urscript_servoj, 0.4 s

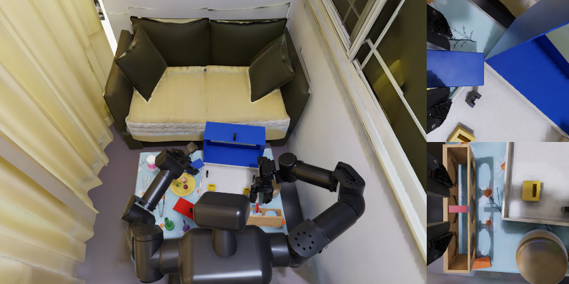R joints -89 -61 108 -112 -171 33 -74, 296 -209 160, -22 2 -97, -9 -100 0, 35. L joints -39 24 -39 -86 -10 58 -57, 547 117 83, 25 -42 -87, -87 -50 -1, 52. Camera -143 45 1392, 54 -3 -84, -5 -100 1
servoj([-1.5589, -1.0560, 1.8807, -1.9559, -2.9874, 0.5682, -1.2906]) # right
rq_move(147) # right
servoj([-0.6814, 0.4147, -0.6764, -1.5003, -0.1691, 1.0118, -0.9923]) # left
rq_move(94) # left

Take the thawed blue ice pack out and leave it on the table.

rq_move(144) # right
servoj([-0.6977, 0.1852, -0.4471, -1.2539, -0.1807, 1.1442, -0.6751]) # left
rq_move(142) # left
